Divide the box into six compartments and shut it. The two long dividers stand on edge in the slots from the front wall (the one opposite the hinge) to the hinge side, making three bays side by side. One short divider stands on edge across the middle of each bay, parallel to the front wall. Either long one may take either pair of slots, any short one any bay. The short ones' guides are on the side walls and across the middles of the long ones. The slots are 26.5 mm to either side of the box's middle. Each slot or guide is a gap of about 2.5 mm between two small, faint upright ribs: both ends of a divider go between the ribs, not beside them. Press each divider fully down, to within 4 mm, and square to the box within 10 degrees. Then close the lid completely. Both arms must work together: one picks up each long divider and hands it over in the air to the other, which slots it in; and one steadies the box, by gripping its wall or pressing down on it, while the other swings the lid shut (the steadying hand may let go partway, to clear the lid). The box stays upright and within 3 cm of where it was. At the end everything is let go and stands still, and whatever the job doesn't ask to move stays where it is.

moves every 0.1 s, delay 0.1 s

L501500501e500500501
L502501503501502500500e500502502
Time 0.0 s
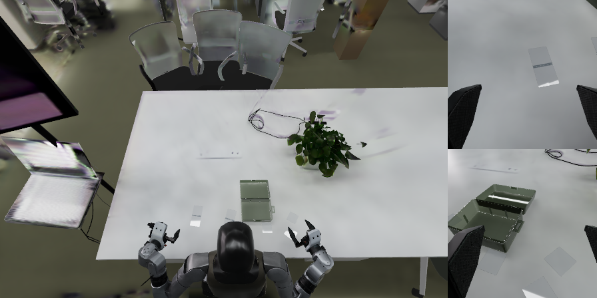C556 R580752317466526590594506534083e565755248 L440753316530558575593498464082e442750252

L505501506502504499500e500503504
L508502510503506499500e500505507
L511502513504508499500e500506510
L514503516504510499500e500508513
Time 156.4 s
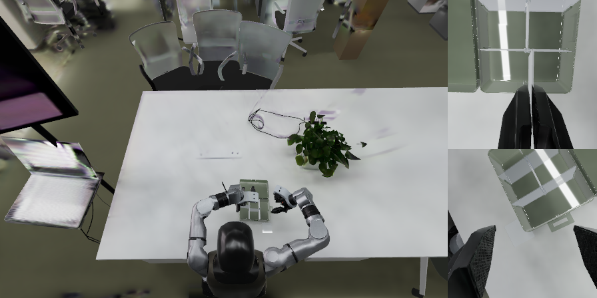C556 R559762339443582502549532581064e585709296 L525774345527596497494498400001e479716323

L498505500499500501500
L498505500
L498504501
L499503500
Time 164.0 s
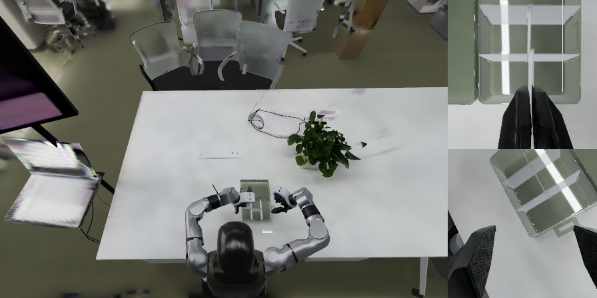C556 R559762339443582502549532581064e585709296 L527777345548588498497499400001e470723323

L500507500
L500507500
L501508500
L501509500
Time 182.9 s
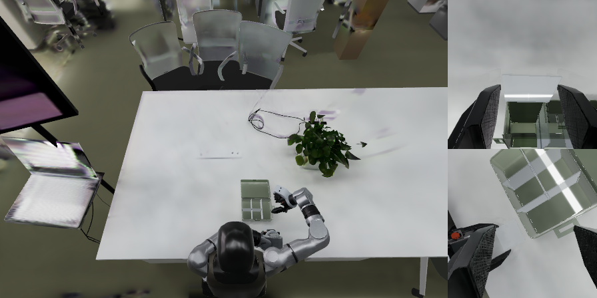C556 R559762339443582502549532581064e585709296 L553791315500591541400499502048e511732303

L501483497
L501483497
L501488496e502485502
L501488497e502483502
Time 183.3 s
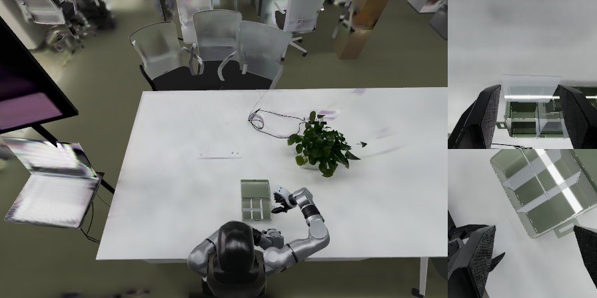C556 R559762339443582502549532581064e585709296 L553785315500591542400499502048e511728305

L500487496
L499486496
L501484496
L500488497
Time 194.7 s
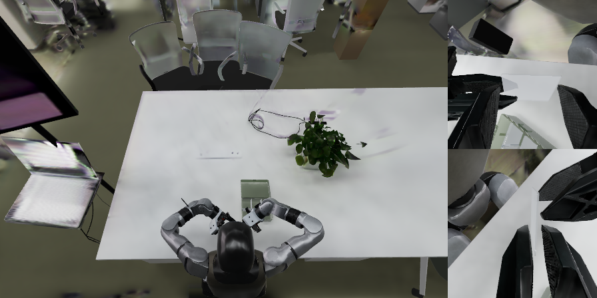C556 R517755311433563461443490582010e582712302 L512754308576538448440573467048e444733308

R497498499500500501491
R498499499500500500491
hold
hold
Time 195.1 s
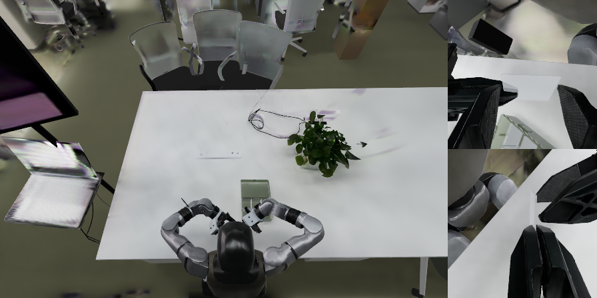C556 R516755311432562461444491582000e582712302 L512754308576538447440573467048e444733308

hold
hold
hold
hold
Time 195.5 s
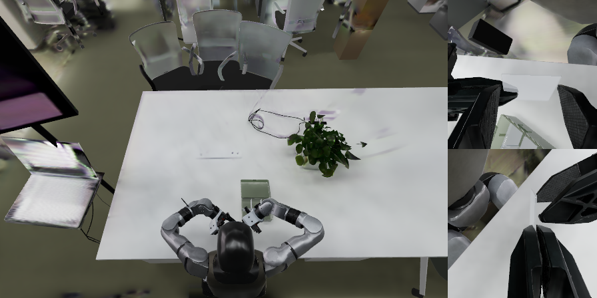C556 R516755311432563461444491582001e582712302 L512754308576538447440573467048e444733308

hold
L500500500500500500517
L500500500500500500517
L500500500500500500510
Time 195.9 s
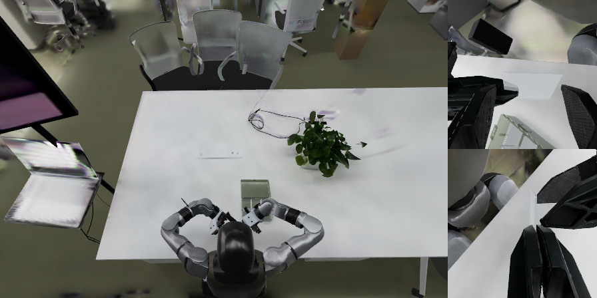C556 R516755311433563461444491582001e582712302 L512754308576538447440573467063e444733308

hold
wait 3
L498499501
L497499502
L496498503
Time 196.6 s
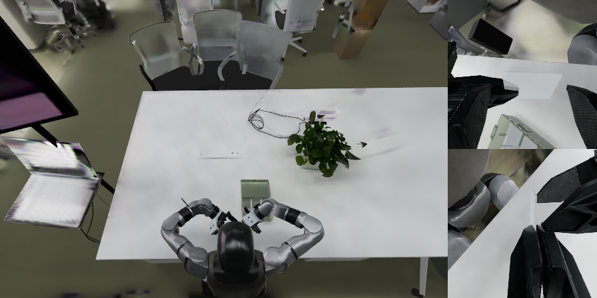C556 R516755311433562461443491582001e582712302 L512754308576539447440573468064e444733308

L496497503
L495497503
L495498503
L495498503
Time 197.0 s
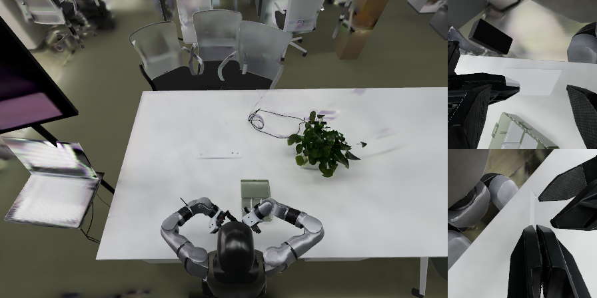C556 R516755311433562461443491582001e582712302 L511753309576538447440574468064e443733308

L495499502
L495498502
L495498502
L495498503
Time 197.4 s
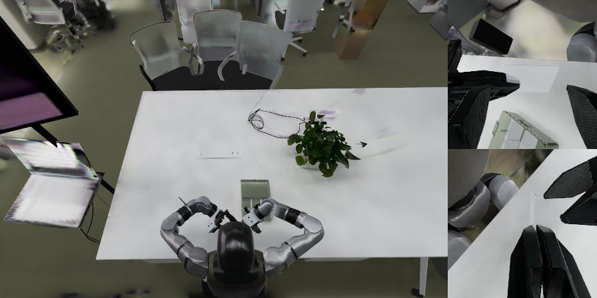C556 R516755311433562461443491582001e582712302 L509753310576538447440574468064e443732308

L496499502
L498500501
hold
hold
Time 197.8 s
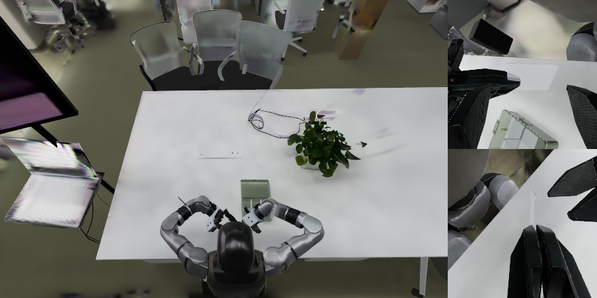C556 R516755311433562461443491582001e582712302 L509753310576538447440573468064e443731308

hold
L495505506499496506500e497496498
L486515519499488517500e492488496
L477523530498481526500e489483493
L477522526497482524500e491485493
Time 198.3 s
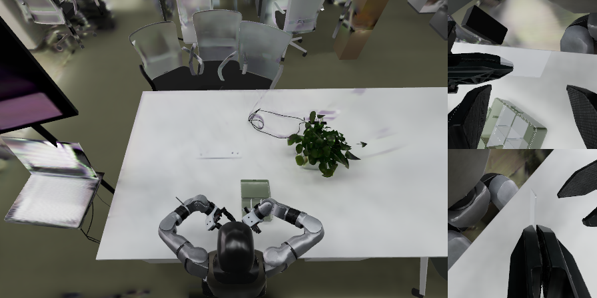C556 R516755311433562461443491582001e582712302 L504756316575550456434563460064e441729307

L486514514497489514500e495493496
L495507505499496506500
L499503501
L499502500
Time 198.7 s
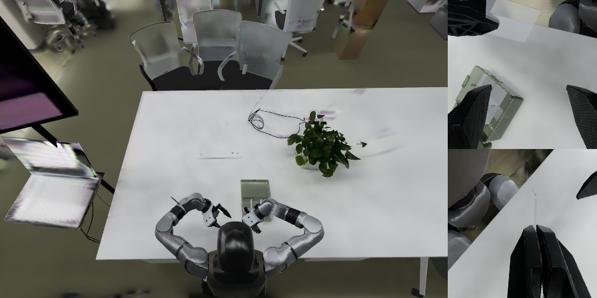C556 R516755311433562461443491582001e582712302 L501759319572557462431554452064e440726306

L499502500
L499502500
hold
hold
hold
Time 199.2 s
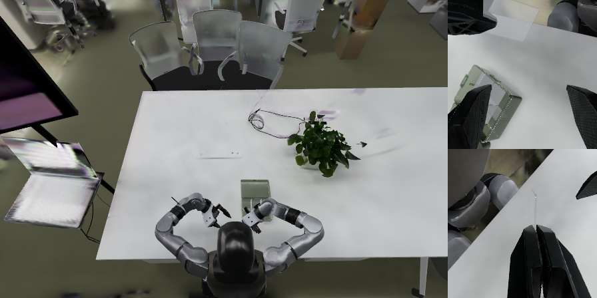C556 R516755311433562461443491582001e582712302 L501760319572558462431554452064e440726306

hold
R506505508501503494500
R512510515501506487500
R518514521501509482500
R521515523501510480500
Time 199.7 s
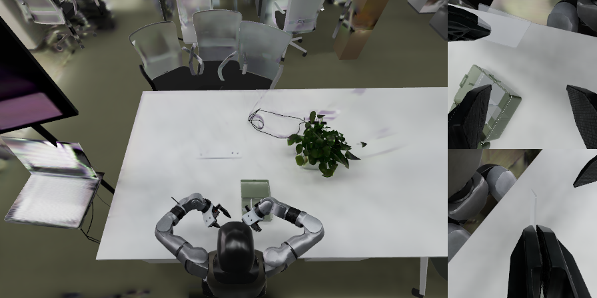C556 R519757315438571466447495585001e581710303 L501760319571558462430554452064e440726306

R523513523501510480500
R524511524501511481500
R525509524501512481500
R526507524502512481500
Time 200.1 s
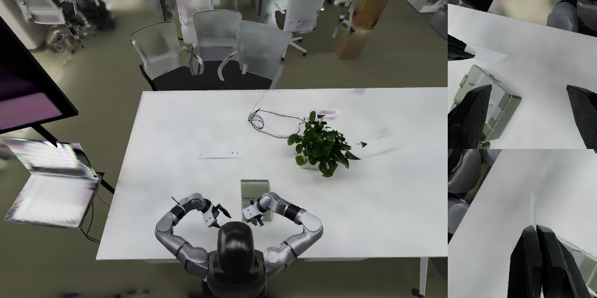C556 R527760323452584474457503590001e580708304 L501760319571558462430554452064e440726306

R527507523502513482500
R528507523502513482500
R528509523502514482500
R529511524503514482500
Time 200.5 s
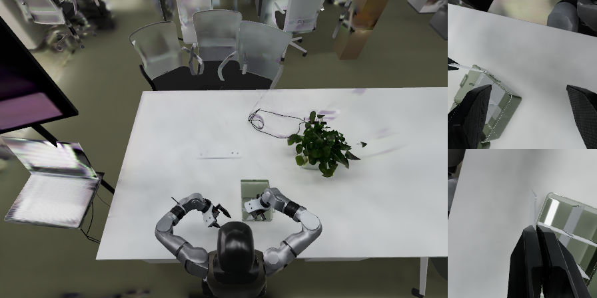C556 R536762331468593483472508596001e578706305 L501760319572558462430554452064e440726306

R531511523504514483500
R532509523505514483500
R532506522505514483500
R530504521505513484500
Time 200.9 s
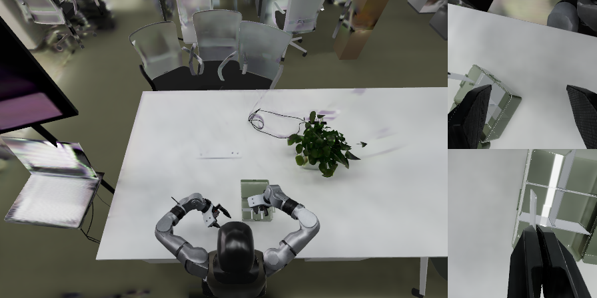C556 R546765338484598491489508599001e577706307 L501760319572558462430554452064e440726306

R523502516504509488500
R519501513503507490500
R517500511502506491500
R516499510502506491500
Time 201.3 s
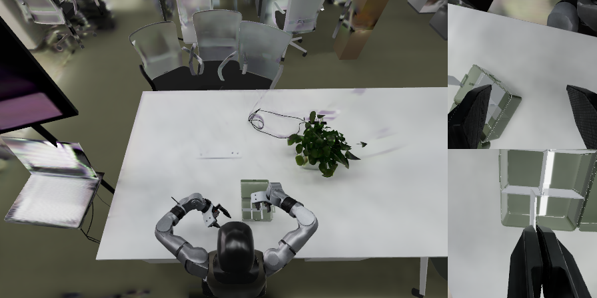C556 R552766342495600495498505600001e575705308 L501760319572558462430554452064e440726306

R515499509502506492500
R512499508502505493500
R510499507502503495500
R506501505502502497500
